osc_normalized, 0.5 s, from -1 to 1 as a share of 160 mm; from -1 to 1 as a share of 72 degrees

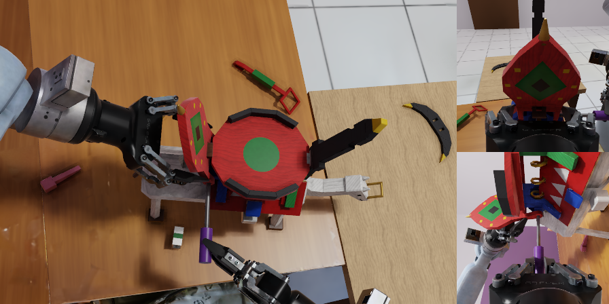R 414 131 178, 63 77 1, 0 1 -100, 16. L 536 132 205, -8 -86 -51, -100 10 -1, 76. Camera 294 213 872, 34 -16 -93, -6 -99 14

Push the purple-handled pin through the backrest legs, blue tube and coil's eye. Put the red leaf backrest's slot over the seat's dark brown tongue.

[0.001, 0.002, 0.001, 0.000, 0.000, 0.000, 1.00, -0.002, 0.000, 0.000, -0.002, -0.002, 0.000, -0.34]
